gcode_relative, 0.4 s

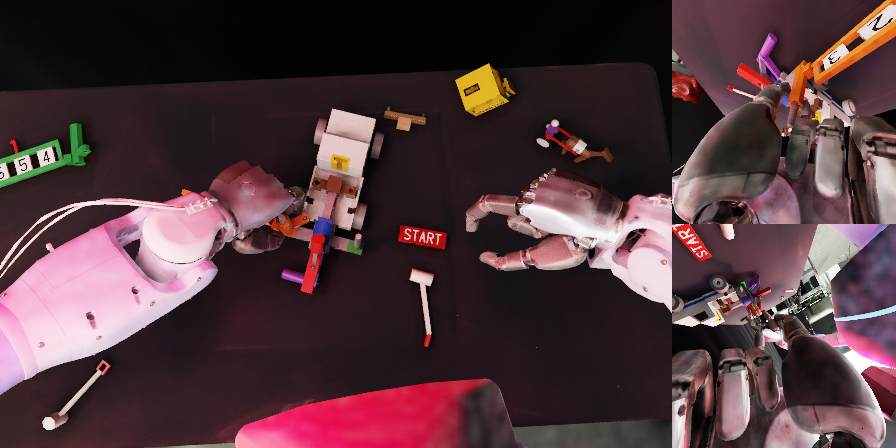R 350 -176 208, -11 71 -69, -94 -29 -15, 30, tips -52 -69 199, -48 -107 199, -28 -75 101, -8 -76 93, 11 -84 84. L 426 81 106, -5 -16 -99, 89 -46 3, 28, tips -48 76 195, -46 113 194, -28 79 97, -7 80 91, 12 87 82. Camera 240 24 946, 20 -2 -98, -11 -99 0

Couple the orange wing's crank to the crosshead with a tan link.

T1 G91 G1 X6.4 Y1.0 Z-4.4 A-1.0 B0.0 C-1.0 S32.0
T2 G91 G1 X0.7 Y6.5 Z22.7 A-0.1 B-0.2 C0.0 S30.4
